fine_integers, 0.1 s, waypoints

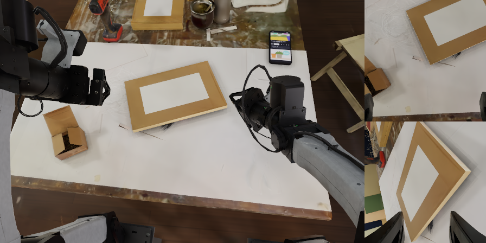R 377 -77 143, 64 52 -56, -29 -52 -81, 43. L 272 265 321, 48 -3 -88, -3 -100 1, 98. Camera 5 -3 721, 45 11 -88, 11 -99 -7
37682,-7696,14292,-21157,7343,-6230,4315,27181,26488,32102,30234,-426,7750,9820

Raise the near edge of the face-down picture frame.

38840,-3995,8575,-19076,9001,-4890,3844,27181,26488,32104,30234,-426,7751,9820
